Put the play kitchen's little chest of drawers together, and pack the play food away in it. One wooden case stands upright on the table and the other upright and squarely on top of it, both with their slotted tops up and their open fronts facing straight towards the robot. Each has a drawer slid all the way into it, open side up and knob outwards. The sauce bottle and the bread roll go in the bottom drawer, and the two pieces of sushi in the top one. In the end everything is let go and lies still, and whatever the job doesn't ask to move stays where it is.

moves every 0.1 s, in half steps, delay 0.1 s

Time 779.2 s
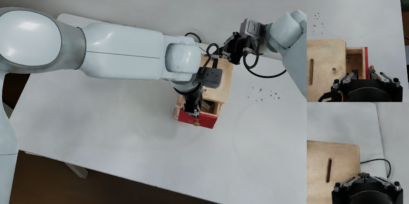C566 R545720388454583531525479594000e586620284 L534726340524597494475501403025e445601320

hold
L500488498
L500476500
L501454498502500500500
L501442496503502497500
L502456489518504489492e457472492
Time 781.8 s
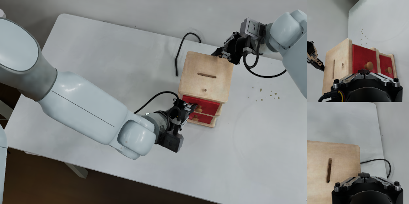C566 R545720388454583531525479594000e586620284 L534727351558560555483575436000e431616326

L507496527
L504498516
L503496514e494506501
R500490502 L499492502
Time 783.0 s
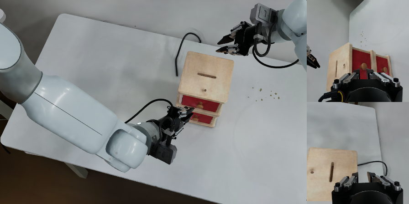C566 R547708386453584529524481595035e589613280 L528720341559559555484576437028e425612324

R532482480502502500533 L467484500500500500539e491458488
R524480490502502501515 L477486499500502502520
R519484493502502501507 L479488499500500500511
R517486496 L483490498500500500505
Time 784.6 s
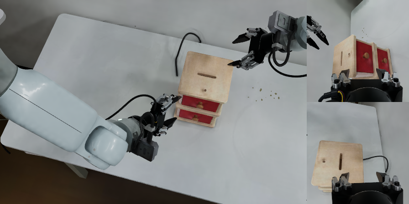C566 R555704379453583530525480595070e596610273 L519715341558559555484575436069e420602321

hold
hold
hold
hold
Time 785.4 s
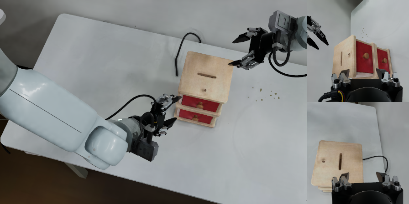C566 R555704379454583530525480595070e596610273 L519715341558559555484575436069e420602321

hold
hold
hold
hold
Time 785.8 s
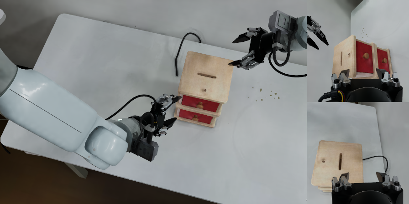C566 R555704379454583530525480595070e596610273 L519715341558559555484575436069e420602321

done
